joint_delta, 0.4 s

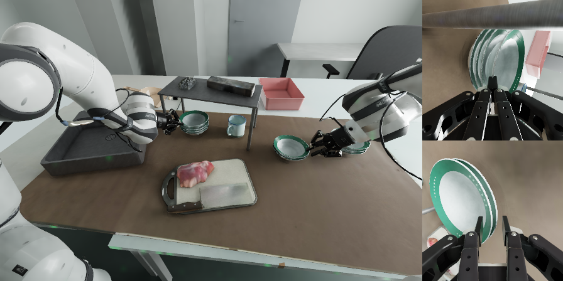R joints -2 5 -2 -134 54 138 -21, 543 -350 64, 21 53 -82, -34 -74 -57, 30. L joints -17 12 3 -125 -111 152 40, 652 256 98, 63 -55 -55, 42 -35 84, 3. Camera -73 3 623, 75 11 -65, 12 -99 -2

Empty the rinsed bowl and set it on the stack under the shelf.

R508510494506514502484501 L501520502514478496533497
